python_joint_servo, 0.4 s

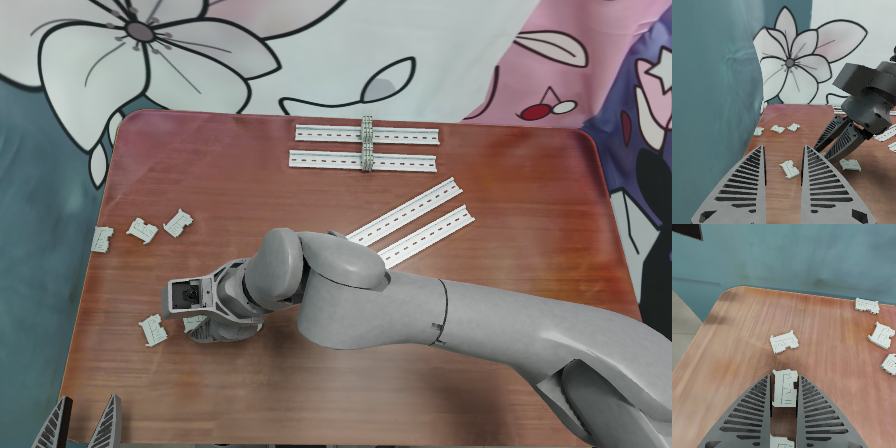R joints -13 -29 -72 -110 30 -61 40, 410 143 41, -3 54 -84, 100 4 -1, 34. L joints 160 11 -13 -159 -14 0 1, 300 246 156, 93 -8 -36, -8 -100 0, 50. Camera 325 -40 724, 31 -9 -95, -12 -99 5
right.servo_j([-0.230, -0.515, -1.261, -1.924, 0.523, -1.058, 0.703])
right.gripper.move(0.034)
left.servo_j([2.801, 0.190, -0.229, -2.773, -0.248, -0.003, 0.021])
left.gripper.move(0.050)

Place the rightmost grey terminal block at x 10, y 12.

right.servo_j([-0.260, -0.506, -1.283, -1.914, 0.503, -1.041, 0.679])
right.gripper.move(0.031)
left.gripper.move(0.051)
